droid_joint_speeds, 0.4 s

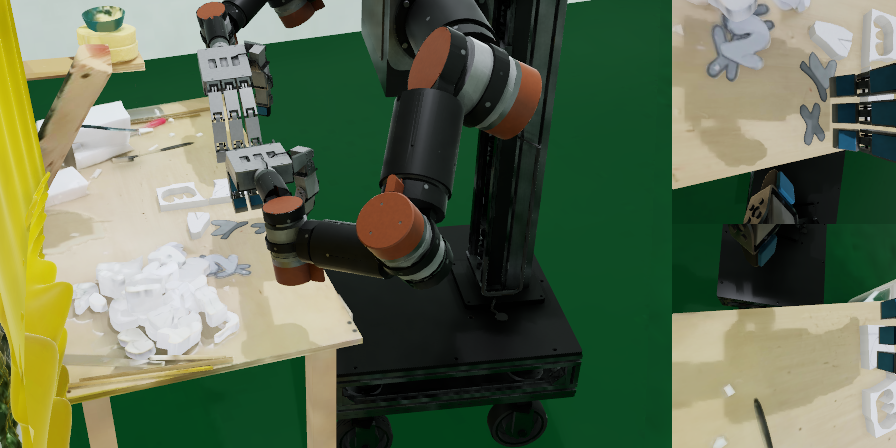R joints 151 -80 3 60 -23 41 -99, 401 -78 59, -10 -10 -99, -48 -86 14, 139, tips -102 -33 150, -163 -199 128, -133 -216 127, -103 -233 125. L joints -119 -37 -34 99 -141 -42 -86, 363 266 61, -9 8 -99, 62 -78 -11, 66, tips -102 56 140, -114 138 143, -86 153 141, -55 163 136. Torso joints 440. Base. Camera 478 1848 1107, -11 -82 -56, -99 13 0

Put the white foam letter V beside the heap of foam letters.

[0.01, 0.00, 0.14, 0.03, -0.20, 0.02, 0.19, 0.00, 0.000, 0.000, 0.000, 0.000, 0.000, 0.000, 0.000, 0.000, 0.000, 0.000, 0.000, 0.000, -0.08, 0.05, 0.01, 0.07, 0.00, 0.02, -0.09, 0.59, 0.001, 0.006, -0.003, 0.012, -0.018, -0.004, 0.011, -0.018, -0.004, 0.010, -0.018, -0.006, 0.000, 0.000, 0.000, 0.000]
